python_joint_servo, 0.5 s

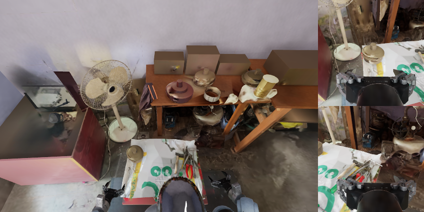R joints -110 76 73 135 18 -32 -38, 304 -346 263, 80 19 -57, 25 -97 4, 104. L joints 108 -79 -73 -135 -16 34 42, 299 335 257, 79 -21 -58, -26 -97 1, 104. Camera -41 58 1379, 68 -4 -74, -7 -100 -1
right.servo_j([-1.926, 1.334, 1.276, 2.361, 0.308, -0.550, -0.660])
right.gripper.move(0.104)
left.servo_j([1.879, -1.381, -1.282, -2.363, -0.281, 0.589, 0.735])
left.gripper.move(0.104)

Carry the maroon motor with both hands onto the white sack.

right.servo_j([-1.832, 1.186, 1.263, 2.330, 0.421, -0.635, -0.601])
left.servo_j([1.800, -1.258, -1.207, -2.350, -0.356, 0.657, 0.624])
